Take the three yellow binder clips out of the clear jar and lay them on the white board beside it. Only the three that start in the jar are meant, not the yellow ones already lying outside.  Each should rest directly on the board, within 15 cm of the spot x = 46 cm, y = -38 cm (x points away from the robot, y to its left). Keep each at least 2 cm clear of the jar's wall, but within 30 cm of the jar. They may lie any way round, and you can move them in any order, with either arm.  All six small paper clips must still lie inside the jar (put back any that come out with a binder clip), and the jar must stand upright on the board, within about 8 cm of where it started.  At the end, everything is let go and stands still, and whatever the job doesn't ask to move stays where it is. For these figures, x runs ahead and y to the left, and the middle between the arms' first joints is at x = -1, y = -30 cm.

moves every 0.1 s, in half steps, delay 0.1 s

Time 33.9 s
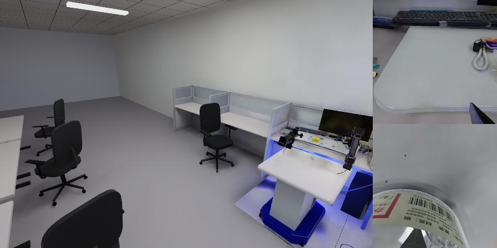C521 R999775738507599509594497466000 L896758819571524566570491429088

R498492516509540505500
R500492516510542500500
R501492518512542497500
R501492518518538494500
R502492517522536492500
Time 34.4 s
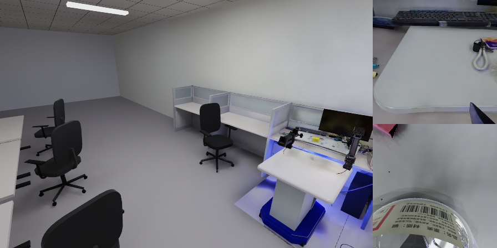C521 R999775740509599514578501438000 L896758819571524566570491429088

R504490518525536494500
R505490519525536497500
R507490521526534500500
R507490521526532503500
R506490515517520501500
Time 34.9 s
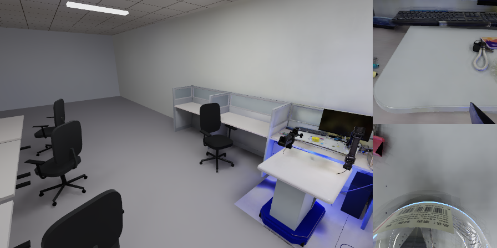C521 R999775742517595525558511419000 L896758819571524566570491429088

R504490511510510500500
R494470498
R487450487
R480430474497492498520
R476424463488484496520
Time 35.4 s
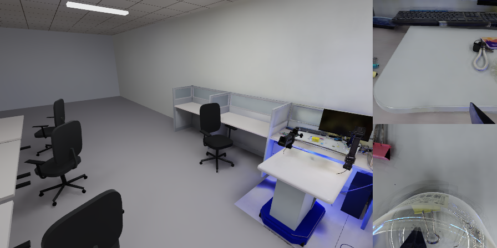C521 R999769741518594529552515416003 L896758819571524566570491429088

R476442463484478495513
R479466468484478495500
R481482475486480499500
R486482482490484497500
R491484488494488498500
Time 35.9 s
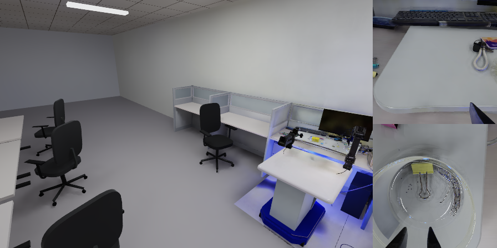C521 R999759734516597521563506423019 L896758819571524566570491429088

R493486492495490496500
R495488491495490496500
R493486489495490496500
R490486490494490498500
R492486491494490498500
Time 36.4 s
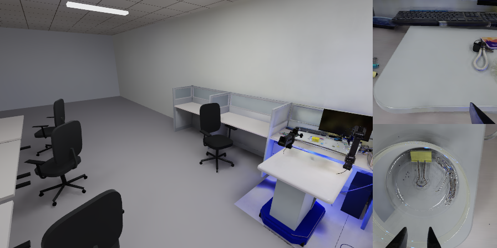C521 R999758731515597517569502427019 L896758819571524566570491429088

R495488496497492498500
R498490499
R500492500
R502492501
R502492501
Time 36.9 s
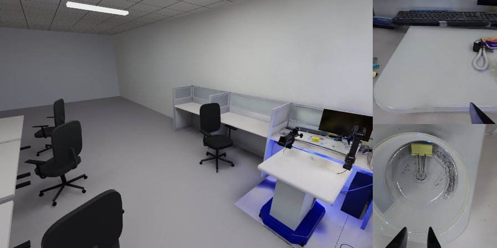C521 R999757730515598516571501430019 L896758819571524566570491429088

R502494501
R502494501
R502494501
R502494501
R502494501
R502494501
R502496501
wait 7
R518514519495506506500
R534526537489510514500
R527532527489510514500
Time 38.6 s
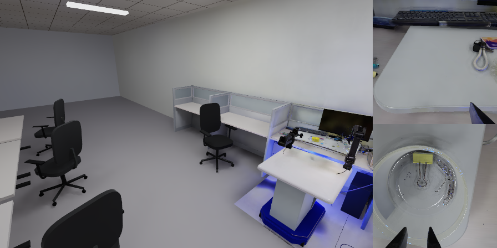C521 R999756733514598515571500429019 L896758819571524566570491429088

R511540511490508513500
R510538510495506509500
R509544512495506509500
R510536510498506506500
R507528508
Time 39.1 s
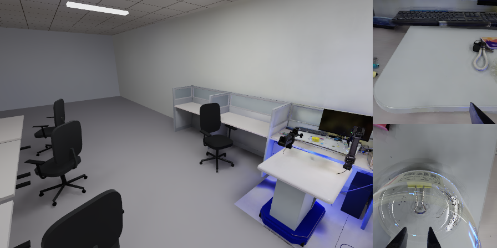C521 R999765737508599508568500426019 L896758819571524566570491429088

R502524504
R500524503
R499526502
R499526502
R497524500
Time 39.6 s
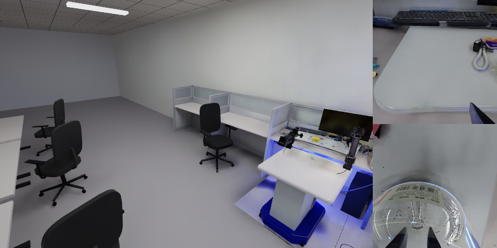C521 R999769738509599508567500426019 L896758819571524566570491429088

R497522500
R497516500
R497512500
R496510499
R496508499
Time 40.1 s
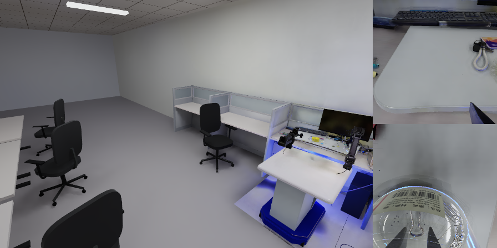C521 R999771738509599508567500426019 L896758819571524566570491429088

R496508499
R496510499
R496508499
R497508498
R496508499
R496508499
R497508498
R496508499
R496508499
R496508499
R497508498
R496508499
R497508498
R497506498
R498506499
R498506499
R498506499
R498504499
R498504499
R498504499
R498504499
R496508502
R494512508
R495512506
R496512505
R499512502
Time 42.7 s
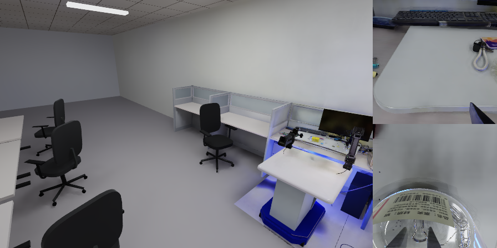C521 R999773739508599508566501425019 L896758819571524566570491429088

R500512503
R499510502
R499510502
R499510502499500502492
R499508502499500502492
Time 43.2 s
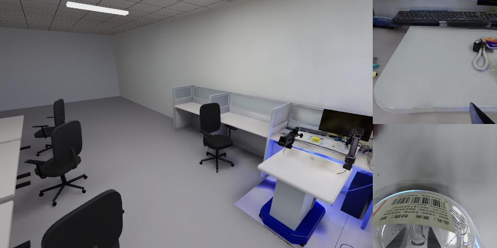C521 R999774739508599508566501425018 L896758819571524566570491429088

R497506500499500502495
R497506500
R497506500
R497506500
R497506500499500502487
R497506500499500502487
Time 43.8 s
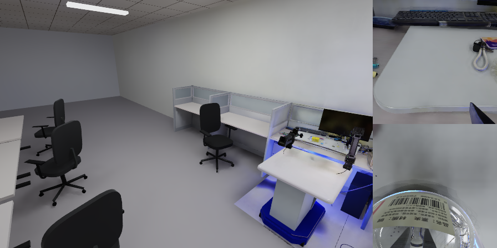C521 R999775739508599508566501425012 L896758819571524566570491429088

R496506502499500502488
R497506500499500502488
R497506500500500500488
R496488499
R494468498
R492438494
R492414494
R492410494
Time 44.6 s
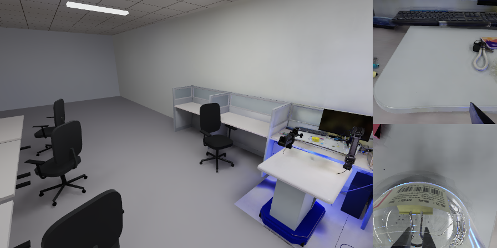C521 R999768739508599507566501425012 L896758819571524566570491429088

R492420491
R492454491
R492482494
R494496495
R497496498
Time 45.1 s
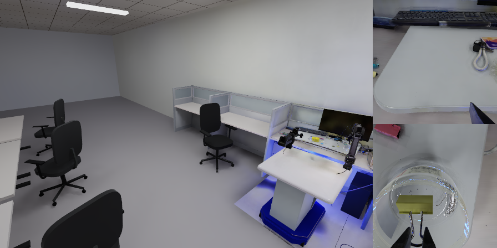C521 R999756738508599507566501425012 L896758819571524566570491429088

R497496500
R497496500
R498494499
R498494499
R498496499
R498496499
R498496499
R498496499
R498496499
R498496499
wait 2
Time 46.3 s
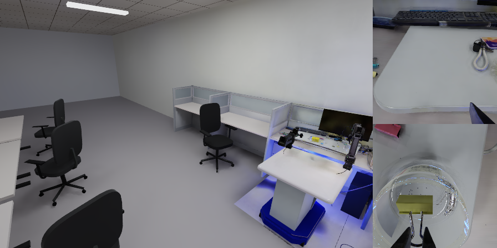C521 R999756738507599507566501425012 L896758819571524566570491429088

hold
R498496522500486500490
R499496543500474500490
R500502558499462502490
R498506560498458503490
R499510563498458503490
R496514563496458502490
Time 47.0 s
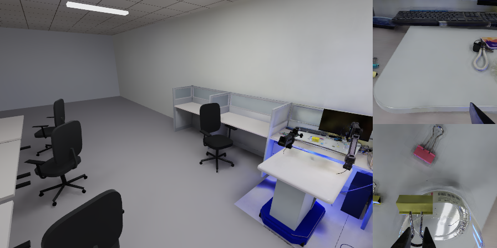C521 R999755751506599510581501442012 L896758819571524566570491429088

R495538552496464502490
R493556538496474502490
R499550530499482502490
R505542527503490500490
R502540517
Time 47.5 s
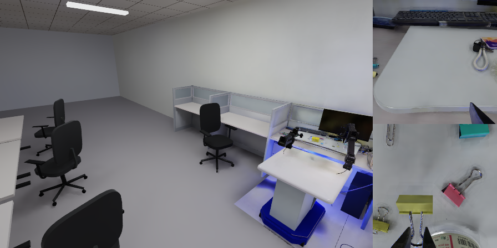C521 R999764761502600509592501460012 L896758819571524566570491429088

R502536514
R503520515
R503512512
R501506508
R501506506
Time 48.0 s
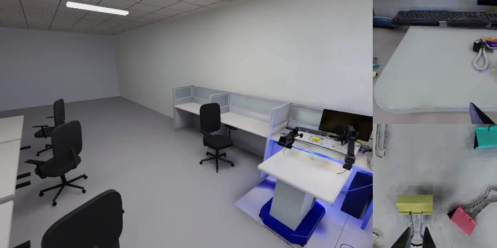C521 R999773763502600509592502461012 L896758819571524566570491429088

R501506506
R501510506
R502508507
R501508506
R499504504501500498514
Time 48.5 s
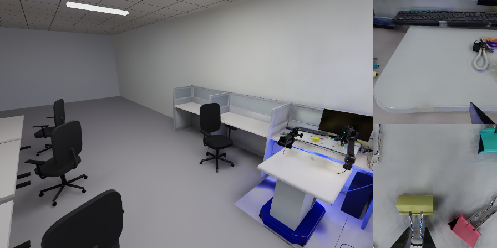C521 R999775764502600509592502461012 L896758819571524566570491429088

R499504504500500500509
R500504503500500500506
R500504500
R498504499
R498504499
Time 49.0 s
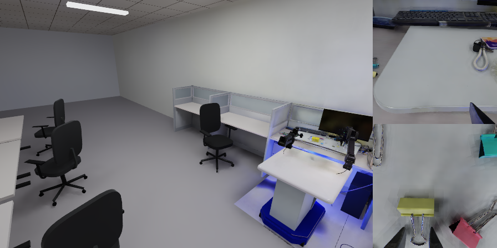C521 R999775764503599510592501461022 L896758819571524566570491429088

hold
hold
hold
hold
hold
hold
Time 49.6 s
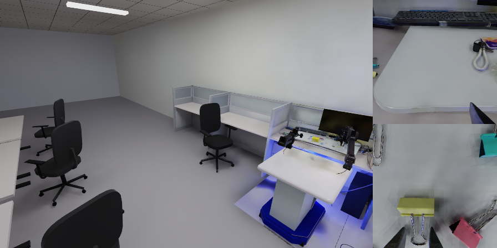C521 R999775764503599510592501461022 L896758819571524566570491429088

hold
R498476496
R498448493
R491418483504504495540
R482408471508508493540
R477410461517514485540
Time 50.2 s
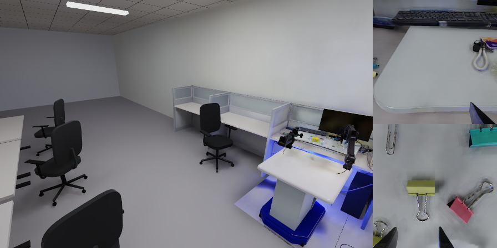C521 R999766762503599511592501460046 L896758819571524566570491429088

R475418457525518479532
R477440461530522475520
R479456463530522475507
R479470463531522476500
R482476465530520478500
